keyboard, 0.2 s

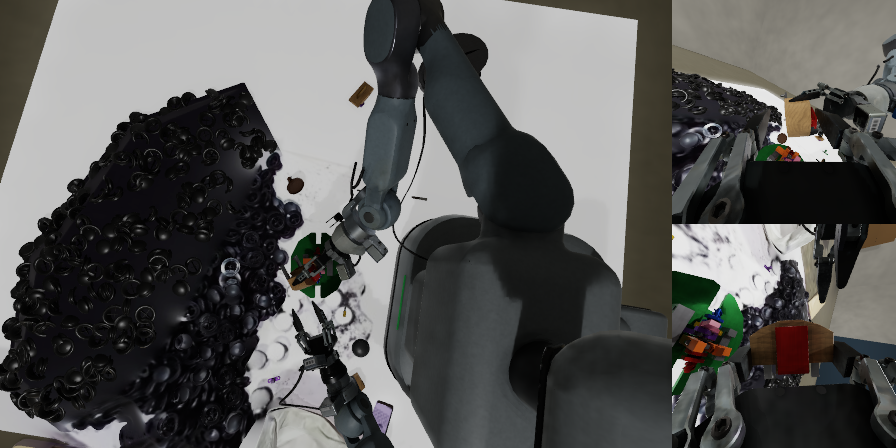R -91 881 -42, -66 52 -55, -38 -85 -36, 84. L -83 846 -118, -43 -6 90, 83 -41 37, 62. Camera 1187, 0 99 12, 100 0 0

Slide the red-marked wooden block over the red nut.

R> a4 r4 s7 i1 q2 j2 x40 L> w1
